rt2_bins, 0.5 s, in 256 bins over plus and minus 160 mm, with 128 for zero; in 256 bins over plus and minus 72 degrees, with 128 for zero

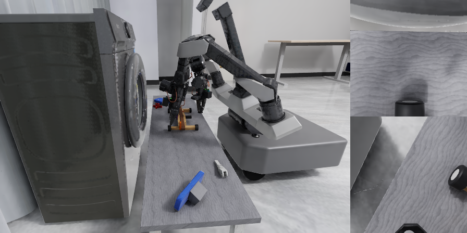R 174 9 394, 1 2 -100, 90 44 2, 17. L 350 80 363, 25 -10 -96, -8 -99 9, 51. Camera 451 1023 770, -12 -92 -37, -99 13 -1

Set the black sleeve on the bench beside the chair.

0 117 144 80 128 128 127 255 128 128 128 128 128 128 108
